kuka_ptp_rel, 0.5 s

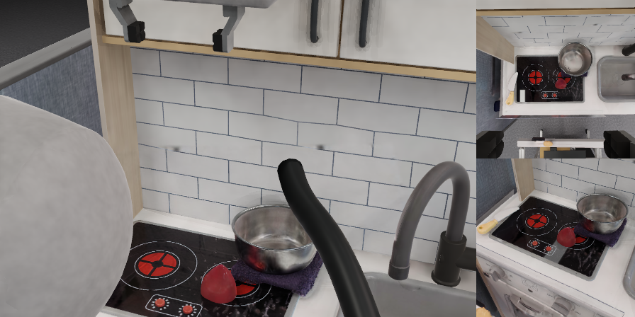R joints 0 -39 0 -157 0 120 45, 339 -1 339, 4 0 -100, 0 -100 0, 78. Camera -165 -240 490, 84 30 -45, 33 -94 0

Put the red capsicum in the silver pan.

PTP_REL {A1 -1.24, A2 3.17, A3 0.53, A4 -5.78, A5 0.27, A6 8.72, A7 4.14}
GRIP(66.7)
